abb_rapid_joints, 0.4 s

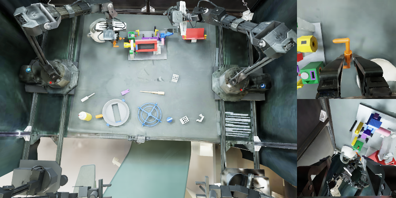R joints -50 0 35 81 28 -134, 276 -98 154, 21 79 -58, -89 -10 -45, 64. L joints 43 17 13 -15 74 134, 205 174 60, -35 0 -94, -6 100 2, 15. Camera -291 -28 1016, 18 0 -98, 4 -100 0
T_ROB_R: MoveAbsJ [-49.8,0.2,34.8,81.4,28.2,-134.4], vmax, fine, tool0;
T_ROB_R: g_MoveTo 63.8;
T_ROB_L: MoveAbsJ [43.3,16.9,13.4,-14.7,73.8,134.2], vmax, fine, tool0;
T_ROB_L: g_MoveTo 15.1;

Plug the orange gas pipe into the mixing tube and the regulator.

T_ROB_L: MoveAbsJ [43.1,17.1,11.6,-15.3,74.5,134.5], vmax, fine, tool0;
T_ROB_L: g_MoveTo 0.0;
